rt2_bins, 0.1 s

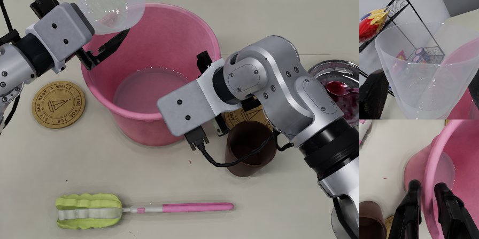R 343 -53 173, 11 53 -84, 76 50 41, 13. L 446 55 261, 76 -65 -11, -58 -58 -57, 75. Camera 82 -59 693, 42 2 -91, 4 -100 0

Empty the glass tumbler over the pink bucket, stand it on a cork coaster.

0 128 128 128 128 128 128 255 128 130 128 113 142 131 149
